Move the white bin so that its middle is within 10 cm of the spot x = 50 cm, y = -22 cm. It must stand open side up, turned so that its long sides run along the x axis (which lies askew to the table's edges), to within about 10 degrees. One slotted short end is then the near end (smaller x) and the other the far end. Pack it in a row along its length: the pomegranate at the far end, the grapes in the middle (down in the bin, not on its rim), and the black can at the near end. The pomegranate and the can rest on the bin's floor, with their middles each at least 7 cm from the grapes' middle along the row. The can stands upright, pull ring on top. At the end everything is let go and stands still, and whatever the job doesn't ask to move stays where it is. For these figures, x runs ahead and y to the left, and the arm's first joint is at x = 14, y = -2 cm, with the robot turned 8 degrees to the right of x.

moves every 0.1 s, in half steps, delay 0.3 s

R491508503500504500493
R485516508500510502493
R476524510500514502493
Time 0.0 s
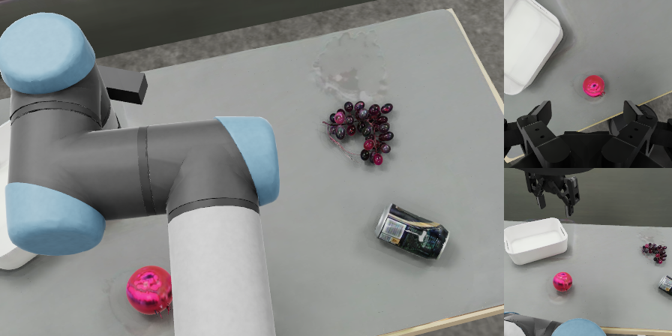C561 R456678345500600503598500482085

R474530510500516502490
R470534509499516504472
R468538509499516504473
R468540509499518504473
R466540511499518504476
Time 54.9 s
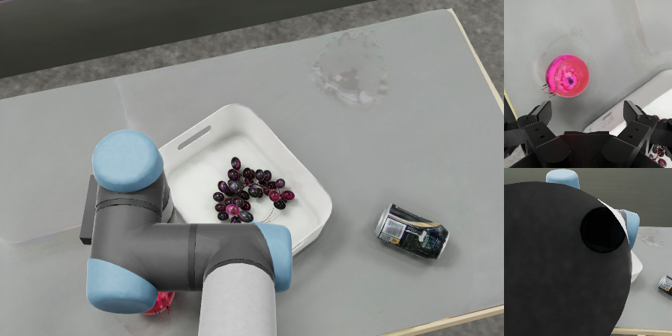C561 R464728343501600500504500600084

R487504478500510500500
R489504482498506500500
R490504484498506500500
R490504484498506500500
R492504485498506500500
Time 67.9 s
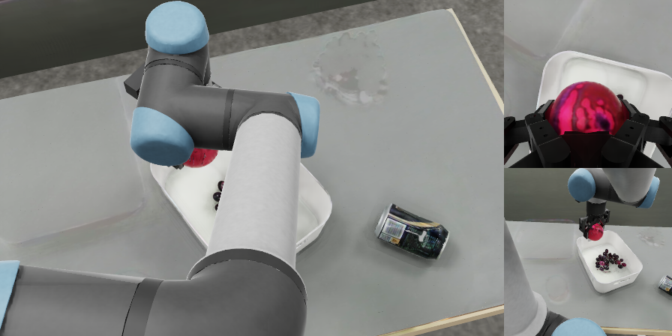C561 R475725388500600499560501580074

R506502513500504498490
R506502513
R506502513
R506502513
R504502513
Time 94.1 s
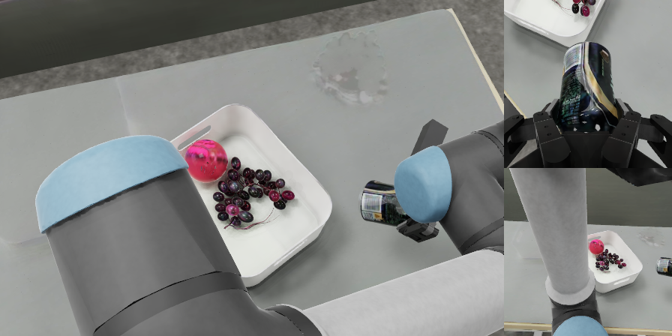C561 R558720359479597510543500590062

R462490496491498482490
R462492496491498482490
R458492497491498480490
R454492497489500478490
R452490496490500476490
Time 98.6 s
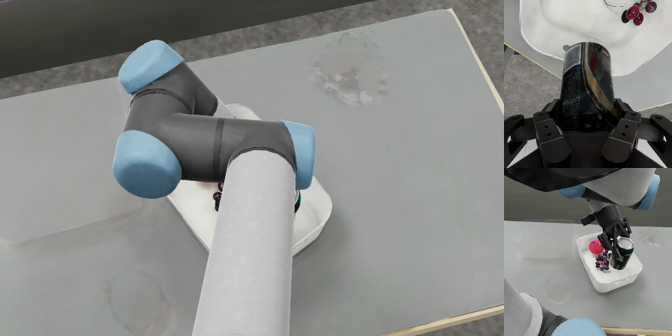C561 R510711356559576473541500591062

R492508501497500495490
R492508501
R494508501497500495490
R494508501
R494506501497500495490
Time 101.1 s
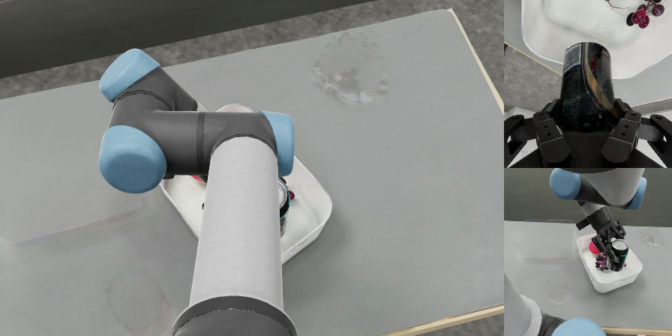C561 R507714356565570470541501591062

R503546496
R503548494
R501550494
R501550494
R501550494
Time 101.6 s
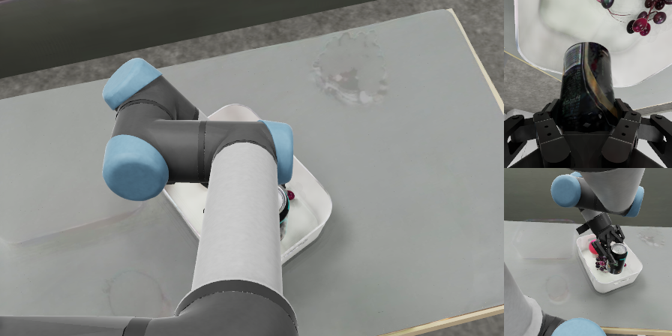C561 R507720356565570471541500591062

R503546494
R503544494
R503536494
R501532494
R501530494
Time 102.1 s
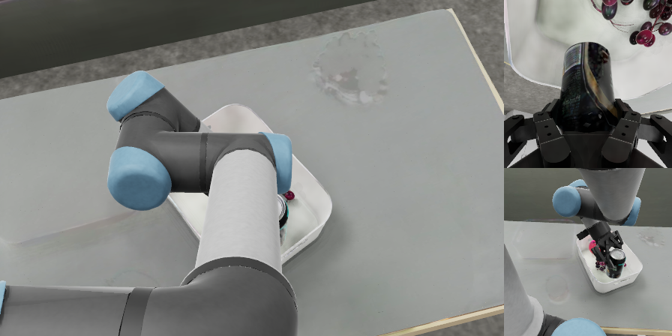C561 R507727356565570471541500591062

R501528494
R501528494
R501526494
R501524494
R501522494
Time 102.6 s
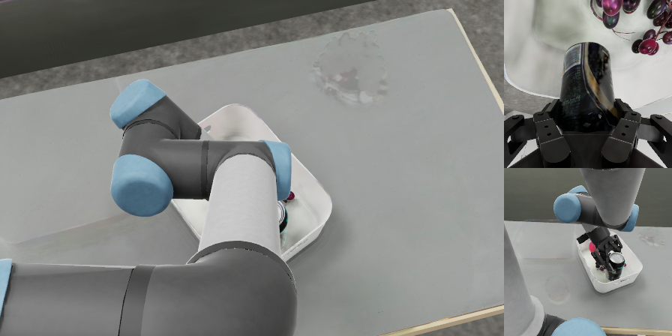C561 R507731356565570471541500591062

R501520494
R501520494
R501518494
R501516494
R501514494
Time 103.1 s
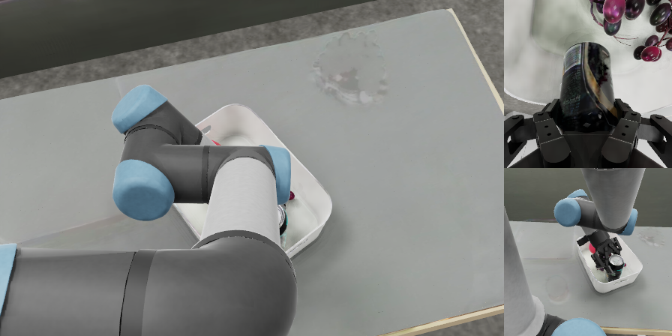C561 R507734356565570471541500591062

R501512496
R501512496
R501512496
R501512494
R501512494
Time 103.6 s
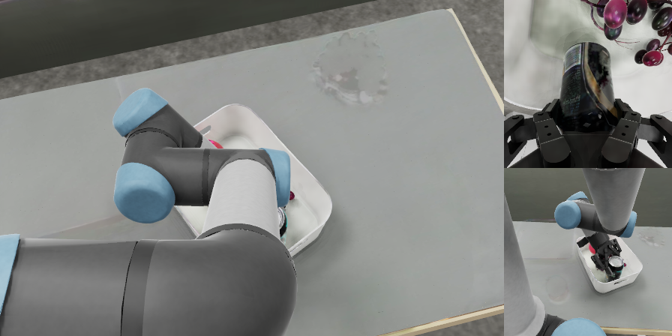C561 R507736356565570471541500591062

R501512494
R501510494
R501510494
R501510494
R501512494
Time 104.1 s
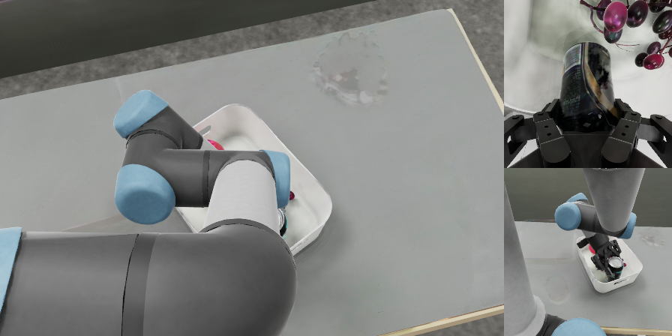C561 R507737356565570471541500591062

R501512494
R501510494
R501508494
R501506494
R501504494
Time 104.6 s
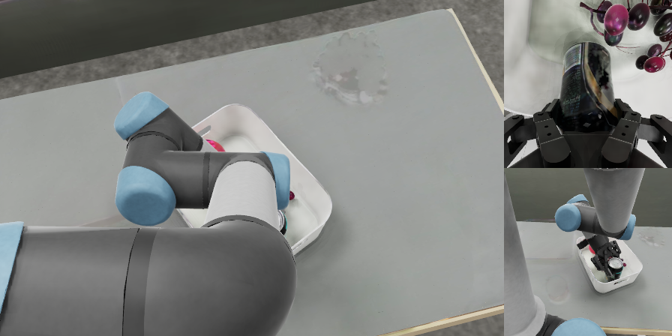C561 R507738356565570471541500591062

R501504494
R501502496
hold
hold
R502500500500500500523
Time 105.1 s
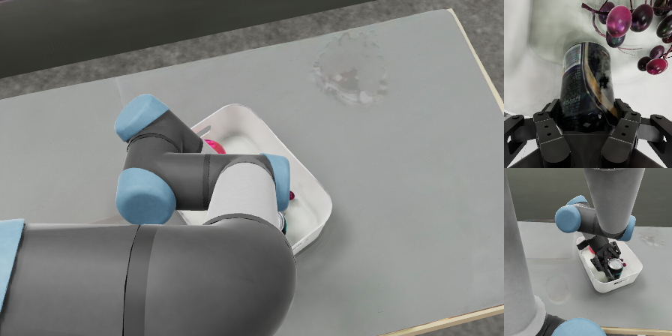C561 R507739355565570470541501591062

R500500500500500500523
R500500500500498500523
R500498502500498500523
R500498502500498500518
hold
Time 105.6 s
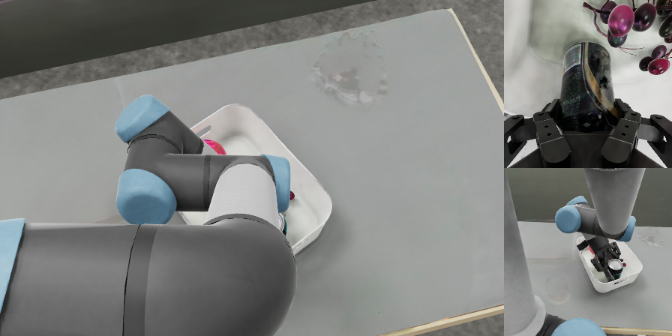C561 R507739355565570470541501591066

hold
hold
hold
hold
hold
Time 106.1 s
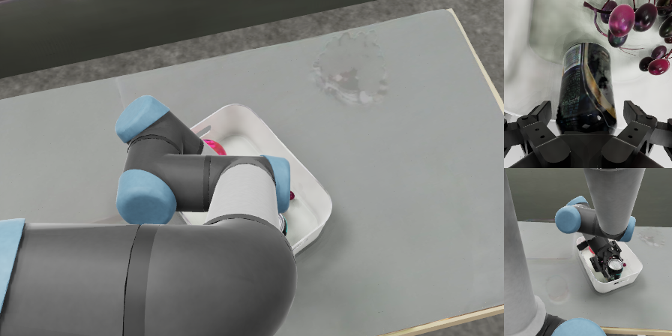C561 R507739355565570471540501592085

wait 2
R493478503
R485456508
R474424512
R465398517
R458378520
R454366523
R456372521
R460382520
R472414514
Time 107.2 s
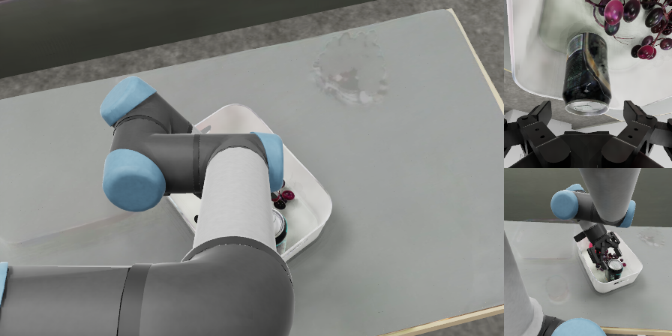C561 R503728357565570471540501592085

R480444509
R489468504
R493484503
R498492502
R498496502
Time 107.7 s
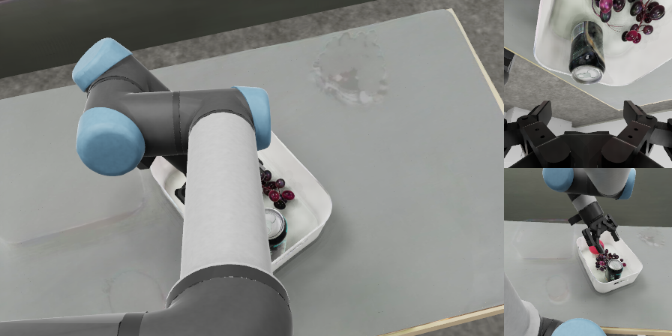C561 R498712360565570471540501592085

hold
hold
hold
hold
hold
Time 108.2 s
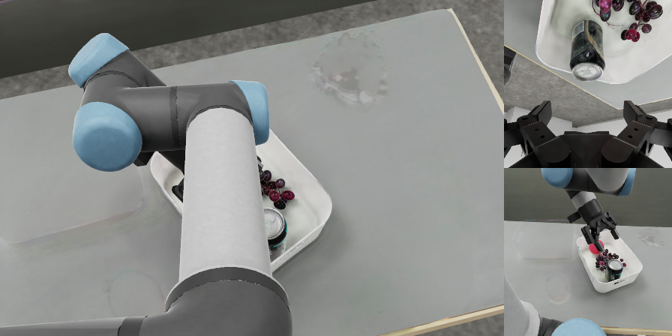C561 R498711360565570471540501592085

hold
hold
hold
hold
hold
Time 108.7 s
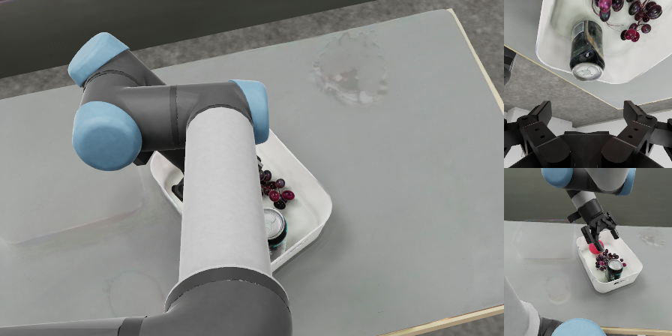C561 R498711360565570471540501592085

hold
hold
hold
hold
hold
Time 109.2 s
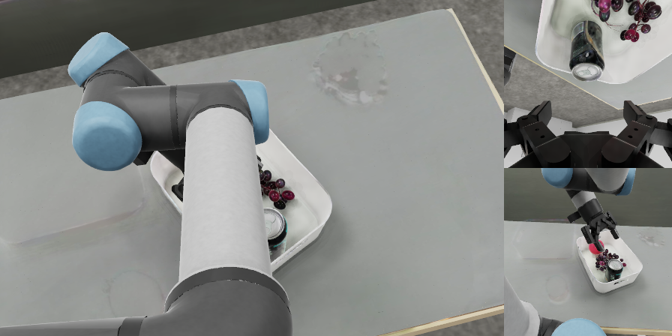C561 R498711360565570471540501592085

done
